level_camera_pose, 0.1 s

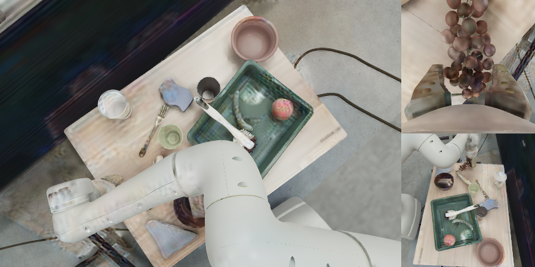R -289 836 -110, 0 100 0, -33 0 -94, 69. Camera 888, -1 100 9, 100 1 0
R428709223500600500467500406069

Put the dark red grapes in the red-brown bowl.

R428705223500600500467500406029
